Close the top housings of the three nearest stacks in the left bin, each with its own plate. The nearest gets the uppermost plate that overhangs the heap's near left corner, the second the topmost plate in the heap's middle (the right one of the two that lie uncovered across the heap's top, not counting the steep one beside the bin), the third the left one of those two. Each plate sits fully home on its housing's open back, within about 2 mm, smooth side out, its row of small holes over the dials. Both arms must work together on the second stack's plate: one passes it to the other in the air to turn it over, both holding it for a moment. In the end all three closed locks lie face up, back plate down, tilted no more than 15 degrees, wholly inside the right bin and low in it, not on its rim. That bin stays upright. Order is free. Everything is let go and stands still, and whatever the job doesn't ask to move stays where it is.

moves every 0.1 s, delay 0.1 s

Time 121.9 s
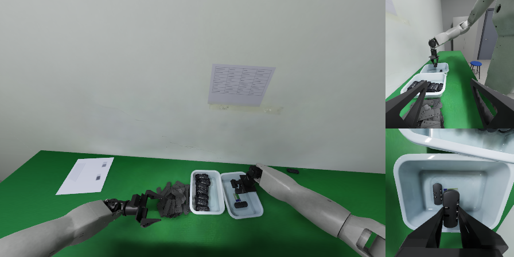C540 R581708344487599498488500599031e637620255 L469664304600499501501503400089e368597232 E500540

R500504501 L500506495
R499503500 L499503499
R499502500 L499502500
R499502500 L499502500
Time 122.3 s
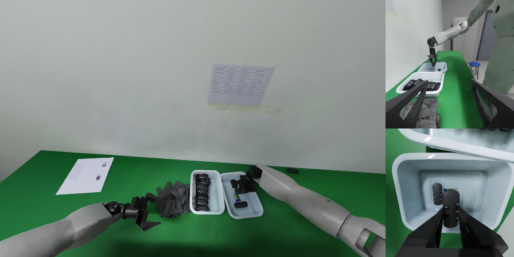C540 R581709345487599498487500599031e637620255 L469666302600499501501500400089e368597231 E500540

R499502500 L500502500
R499502500 L500502500
R499502500 L500502500
R500502500
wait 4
R501507500
R502511500
R502522498500501500500
R502530497
R501534497499501500500
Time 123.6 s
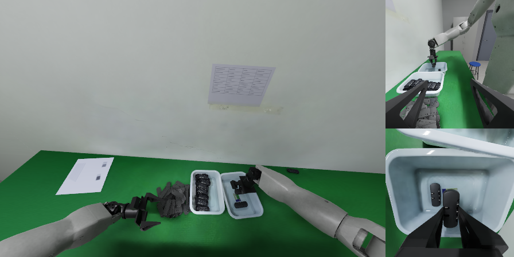C540 R582714345487599500488499599031e635621255 L469666302600499501501500400089e368597231 E500540

R499531496
R498523499
R498518500
R500516501
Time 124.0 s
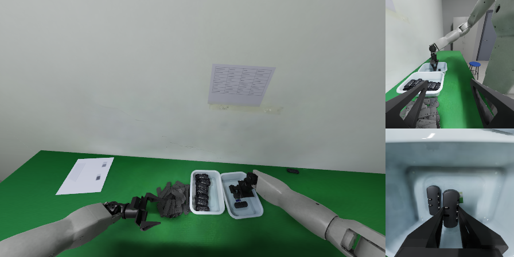C540 R582725344487599498488500599031e631625255 L469666302600499501501500400089e368597231 E500540

R500515500
R500512500
R500508500
R500507500
